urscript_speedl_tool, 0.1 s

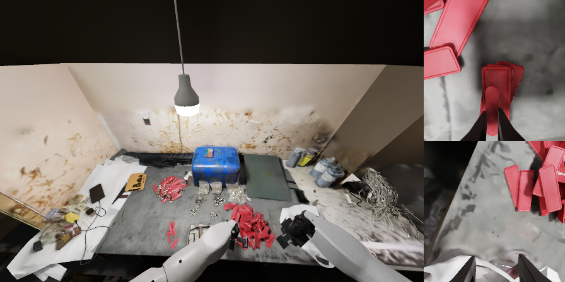R 404 779 214, 0 100 0, -45 0 90, 36. L 98 909 230, 0 100 1, -27 1 -96, 10. Base. Camera 940, 0 58 81, 100 0 0

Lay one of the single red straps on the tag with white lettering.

speedl(in_tool([0.000, 0.000, 0.000, 0.00, 0.00, 0.00]), a=5) # right
rq_move(153) # right
speedl(in_tool([0.028, 0.029, 0.022, -0.06, 0.03, 0.03]), a=5) # left
rq_move(239) # left
set_base([0.000, 0.000, 0.00])
